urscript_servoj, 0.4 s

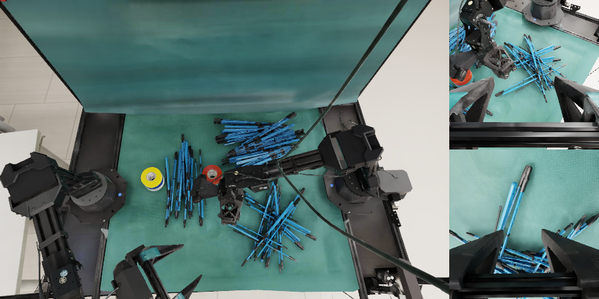R joints 6 25 -6 11 71 14, -89 -18 100, -17 -4 -98, 97 -20 -16, 39. L joints -60 12 -16 64 94 -88, -258 96 365, 49 -76 -43, -84 -55 1, 70. Camera -287 19 980, 43 -2 -90, -4 -100 0
servoj([0.1095, 0.4366, -0.0989, 0.1859, 1.2473, 0.2468]) # right
rq_move(115) # right
servoj([-1.0508, 0.2059, -0.2806, 1.1250, 1.6371, -1.5358]) # left
rq_move(1) # left

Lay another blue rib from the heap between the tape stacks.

servoj([0.1804, 0.3666, -0.0137, 0.1822, 1.2939, -0.0108]) # right
rq_move(114) # right
rq_move(0) # left
